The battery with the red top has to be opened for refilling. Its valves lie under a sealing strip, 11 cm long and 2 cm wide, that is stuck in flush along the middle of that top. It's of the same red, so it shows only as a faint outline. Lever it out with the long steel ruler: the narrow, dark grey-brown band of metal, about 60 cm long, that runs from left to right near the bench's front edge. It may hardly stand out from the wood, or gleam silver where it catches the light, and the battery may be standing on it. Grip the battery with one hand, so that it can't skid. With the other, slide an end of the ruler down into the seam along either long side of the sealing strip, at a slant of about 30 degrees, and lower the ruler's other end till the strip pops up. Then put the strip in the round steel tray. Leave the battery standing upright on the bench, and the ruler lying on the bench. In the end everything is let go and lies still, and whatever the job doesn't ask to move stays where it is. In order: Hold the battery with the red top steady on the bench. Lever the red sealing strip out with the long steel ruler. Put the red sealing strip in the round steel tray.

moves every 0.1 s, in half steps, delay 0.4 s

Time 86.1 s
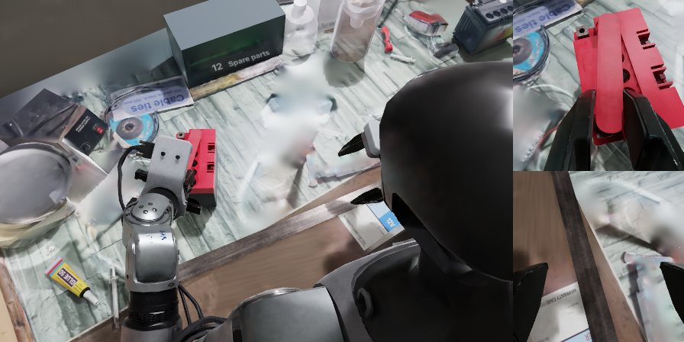C562 R535653327425565490488501599081e605599312 L470653332513561578597510476020e471632255

L501488498
L501472498
L487460496499490497490
L472448497503480499490
L437446498506454500490
L415450497510436501490
L396462489509424499490
L387466485506420500490
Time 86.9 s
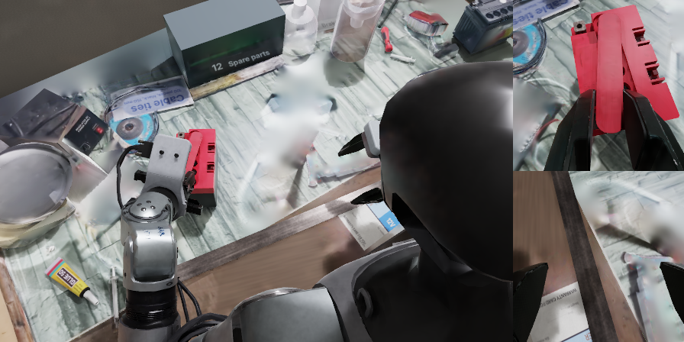C562 R535653327425565490488501599081e605599312 L467649330508564576599506484020e472633258

L375476483504418499490
L378486487506422496490
L372492487508420496490
L370496484505418497490
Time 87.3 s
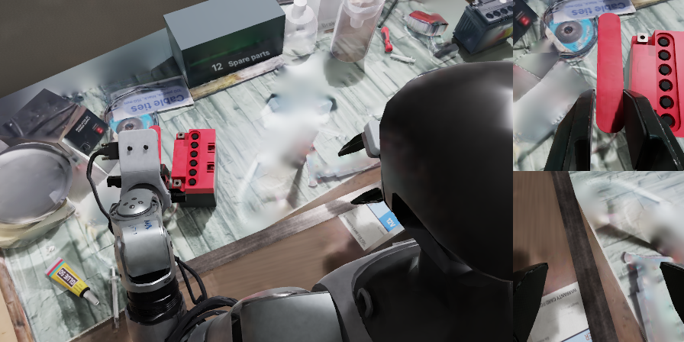C562 R535653327425565490488501599081e605599312 L453645328479563575597506523020e473635264

L358510488506434502490
L355524498506452502490
L368534504504472506490
L384534514504484506490
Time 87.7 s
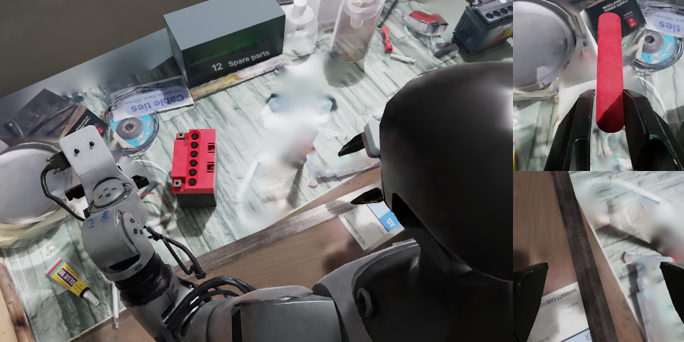C562 R535653327425565490488501599081e605599312 L433645326451564559577501563020e473634271

L422526512504492508490
L451520507504496508490
L475500506506498508490
L480480510507498511490
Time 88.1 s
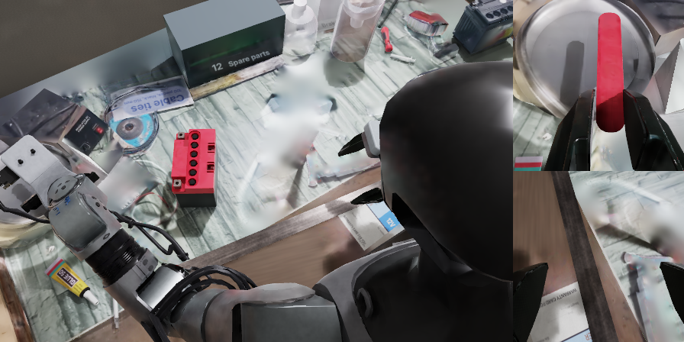C562 R535653327425565490488501599081e605599312 L412654325441566547563500578020e470629275

L482468511507498511490
L484466511507498511490
L485468512506498508490
L485466512508498509490
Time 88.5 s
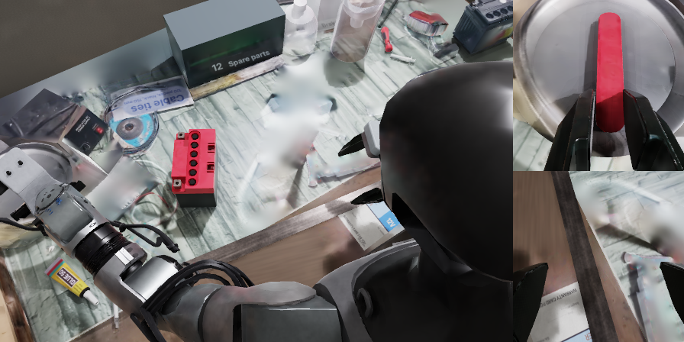C562 R535653327425565490488501599081e605599312 L408661325441566545561501579020e468626276

L489476507506500508490
L491484501
L495490503
L497496501
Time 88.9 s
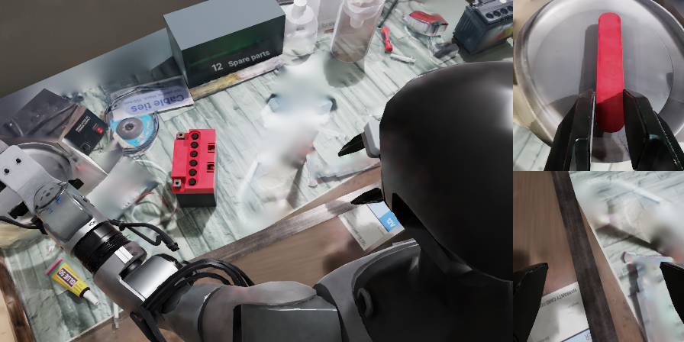C562 R535653327425565490488501599081e605599312 L407658326439564547561500579020e468626276

hold
hold
hold
L500508500
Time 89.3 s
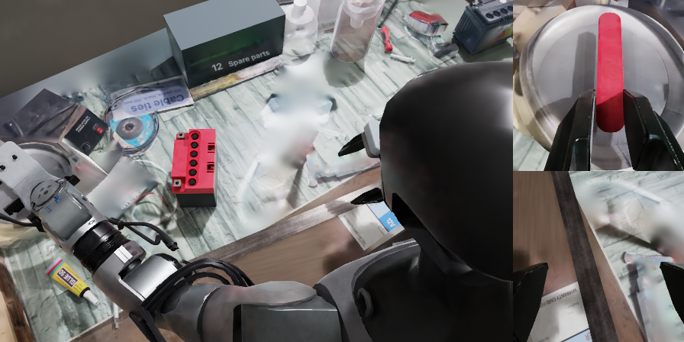C562 R535653327425565490488501599081e605599312 L406657327438562548561501579020e468626276

L500518500
L500526500
L504534501
L506536502
L504534499
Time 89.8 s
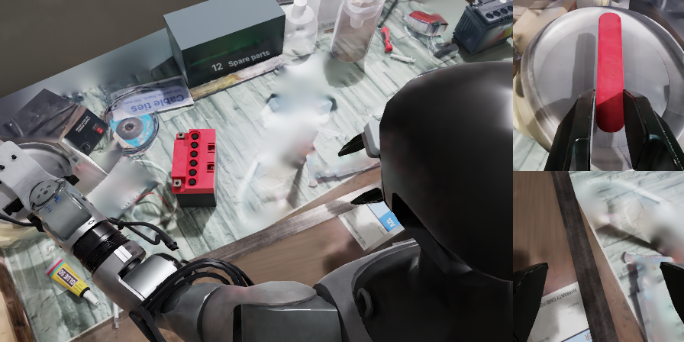C562 R535653327425565490488501599081e605599312 L405657326437562547561501579020e468626277

L504524499499500497514
L506514502499500497514
L506508502499500497511
L505506504
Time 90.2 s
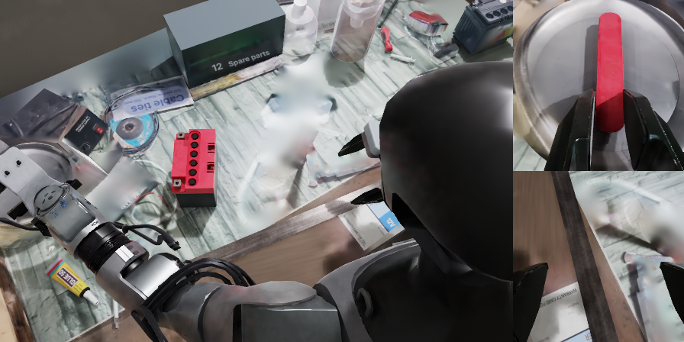C562 R535653327425565490488501599081e605599312 L405662326437562547561501580020e469626277

L505506504
L505506504
L504504501
L504488499500502500505
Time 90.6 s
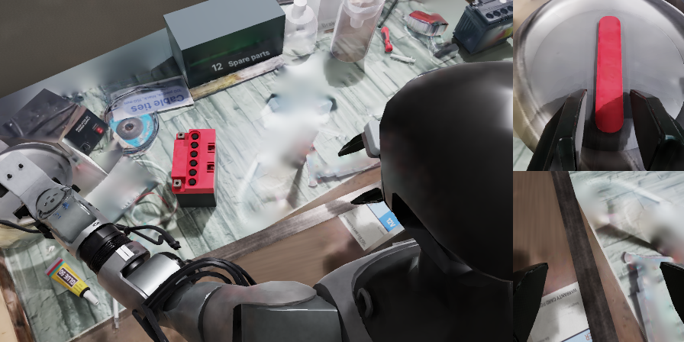C562 R535653327425565490488501599081e605599312 L406663326437562547560501580032e469626277

L504474499500502500505
L513442494501500498518
L518414485501498498516
L529398476503500499530
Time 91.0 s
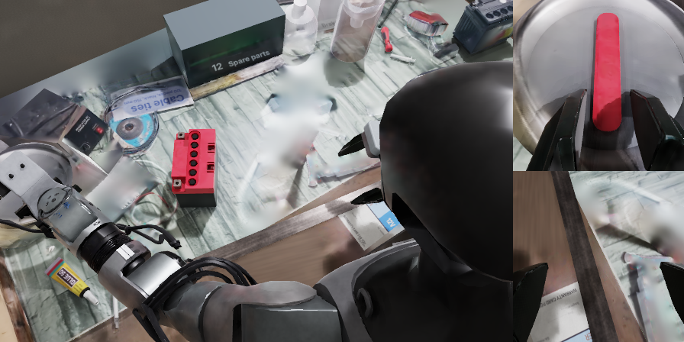C562 R535653327425565490488501599081e605599312 L406662326438562547561501579035e469626277

L542400470503500499523
L537426472501502498520
L527446477500500500510
L516478489499502497505
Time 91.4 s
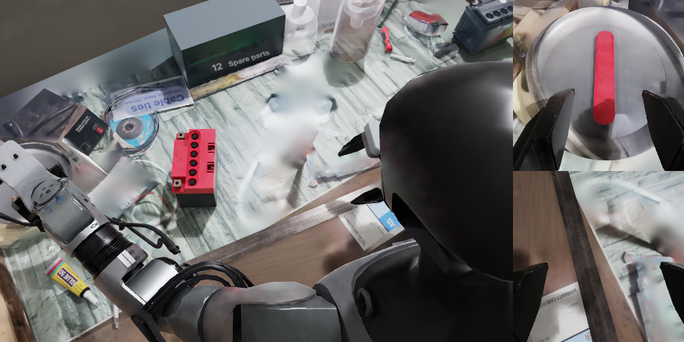C562 R535653327425565490488501599081e605599312 L410648324437562547561501580066e468627275

L506488494
L505502497
hold
hold
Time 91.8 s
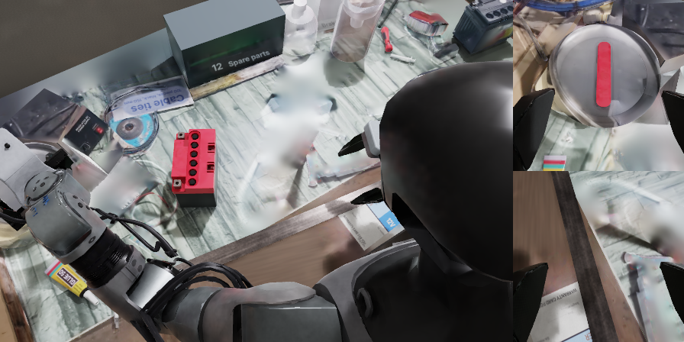C562 R535653327425565490488501599081e605599312 L413640321437562547561501579081e468626274

hold
hold
hold
hold
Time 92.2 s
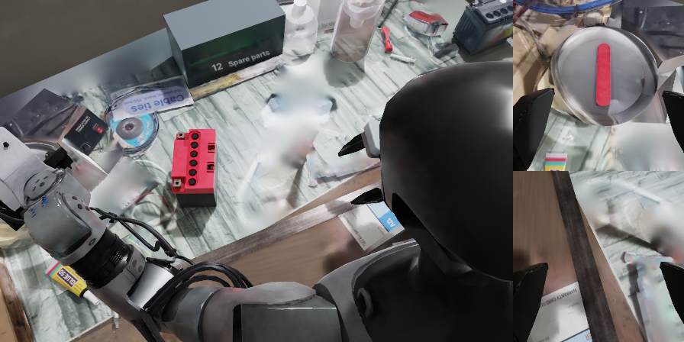C562 R535653327425565490488501599081e605599312 L414640321438562547561501579081e468626274

hold
hold
hold
hold
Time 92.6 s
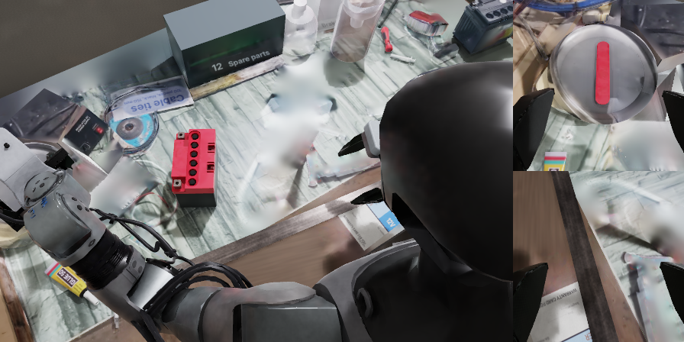C562 R535653327425565490488501599081e605599312 L414640321438563547561501579081e468626274

hold
hold
hold
hold
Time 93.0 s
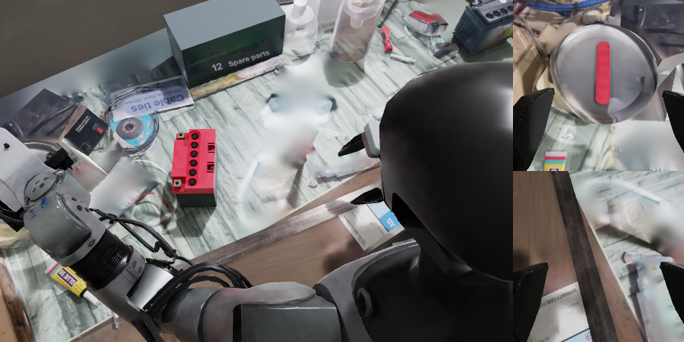C562 R535653327425565490488501599081e605599312 L414640320438563547561501579081e468626274

hold
hold
hold
hold
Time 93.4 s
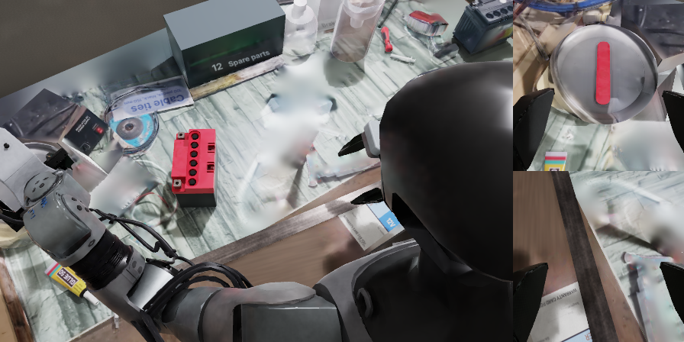C562 R535653327425565490488501599081e605599312 L414640320438563547561501579081e468626274

done
